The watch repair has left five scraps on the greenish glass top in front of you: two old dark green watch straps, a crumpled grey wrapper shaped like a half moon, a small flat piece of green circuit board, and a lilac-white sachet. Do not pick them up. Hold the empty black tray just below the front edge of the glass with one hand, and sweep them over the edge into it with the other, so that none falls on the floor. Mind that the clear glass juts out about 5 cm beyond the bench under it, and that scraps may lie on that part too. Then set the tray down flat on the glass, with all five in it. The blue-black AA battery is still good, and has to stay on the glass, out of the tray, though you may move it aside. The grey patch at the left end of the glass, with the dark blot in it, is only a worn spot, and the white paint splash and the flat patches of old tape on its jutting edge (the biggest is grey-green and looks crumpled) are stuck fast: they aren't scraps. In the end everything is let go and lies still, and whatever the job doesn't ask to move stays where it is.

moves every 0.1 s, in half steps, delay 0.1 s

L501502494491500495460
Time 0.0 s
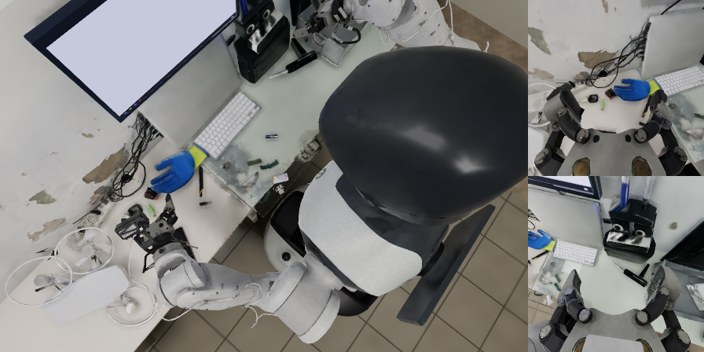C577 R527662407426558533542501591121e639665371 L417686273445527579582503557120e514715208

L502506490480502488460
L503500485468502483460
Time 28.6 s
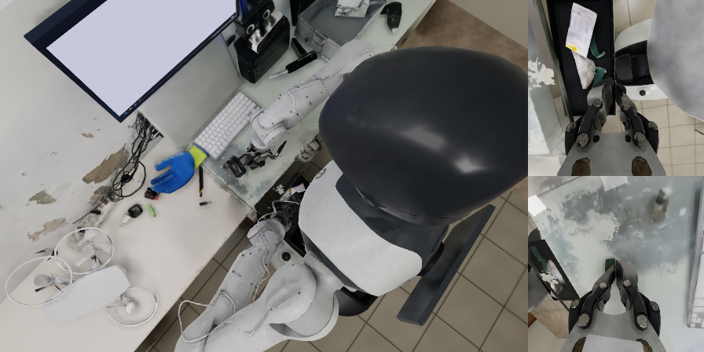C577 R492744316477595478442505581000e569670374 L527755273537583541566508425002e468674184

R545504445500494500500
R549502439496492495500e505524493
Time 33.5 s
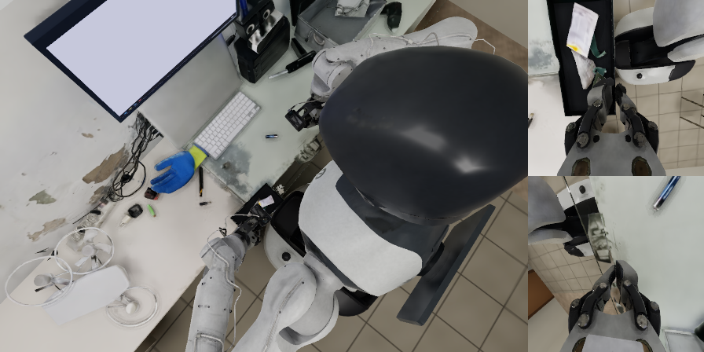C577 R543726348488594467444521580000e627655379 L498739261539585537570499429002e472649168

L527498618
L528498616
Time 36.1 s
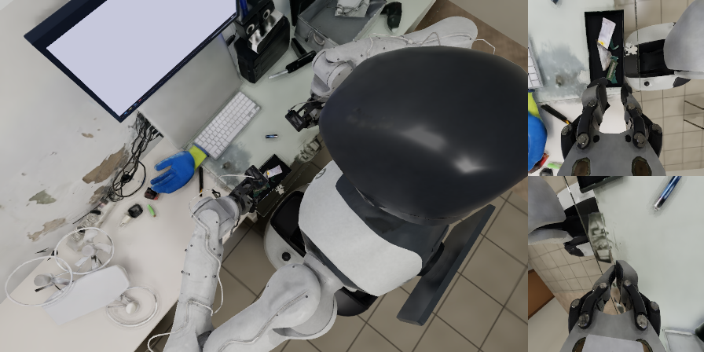C577 R543726348488594467444521580000e627654379 L494722286539584538570500428021e463663183

hold
hold
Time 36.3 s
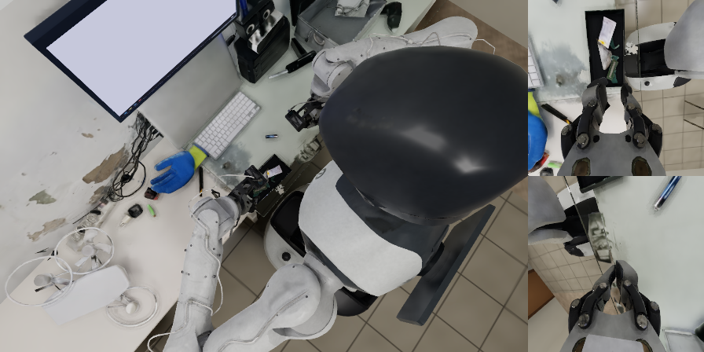C577 R543726348488594467444521580000e627654379 L494722286539584538570500428021e463663183

hold
hold
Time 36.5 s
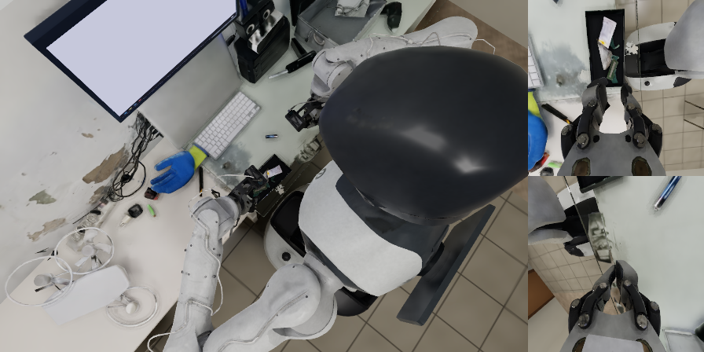C577 R543726348488594467444521580000e627654379 L494722286539584538570500428021e463663183

hold
hold
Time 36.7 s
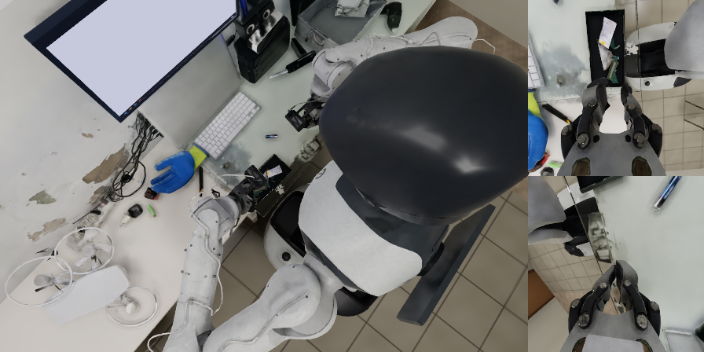C577 R543726348488594467444521580000e627654379 L494722286539584538570501428021e463663183

hold
hold
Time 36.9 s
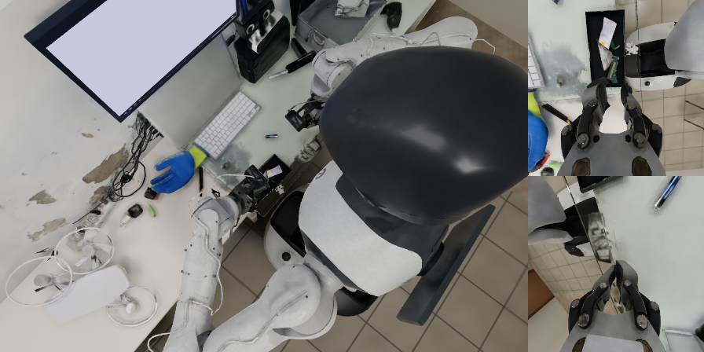C577 R543726348488594467444521580000e627654379 L494722286539584538570501428021e463663183

hold
hold
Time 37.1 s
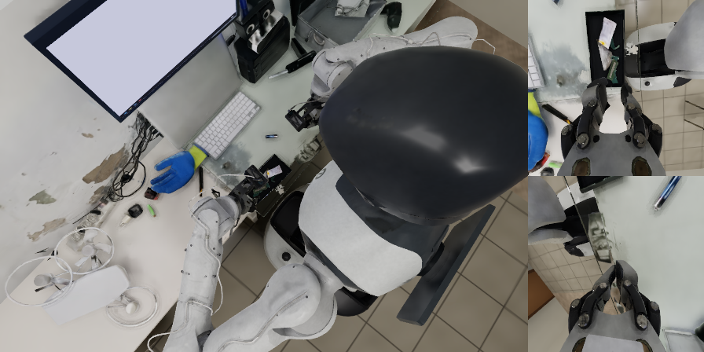C577 R543726348488594467444521580000e627654379 L494722286539584538570501428021e463663183

hold
hold
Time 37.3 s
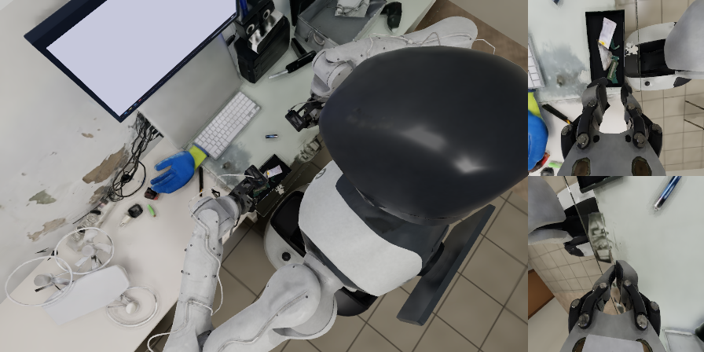C577 R543726348488594467444521580000e627654379 L494722286539584538570501428021e463663183

done
